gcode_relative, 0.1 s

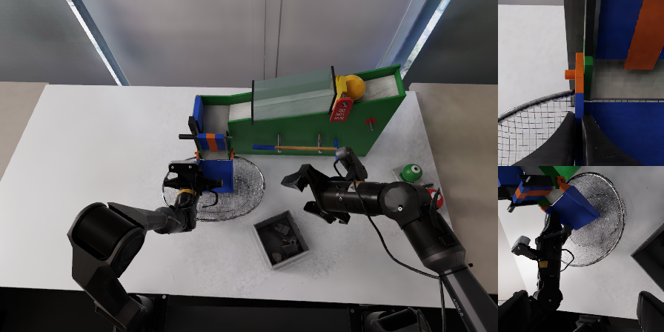R 246 -78 282, 29 65 -70, -35 -61 -71, 82. L 395 199 80, 88 3 -47, 3 -100 0, 6. Camera 3 0 875, 46 5 -89, 6 -100 -2

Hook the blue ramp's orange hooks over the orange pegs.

T1 G91 G1 X0.0 Y0.0 Z0.0 A0.0 B0.0 C0.0 S82.9
T2 G91 G1 X-0.2 Y-0.1 Z-1.0 A0.0 B0.0 C0.0 S0.0
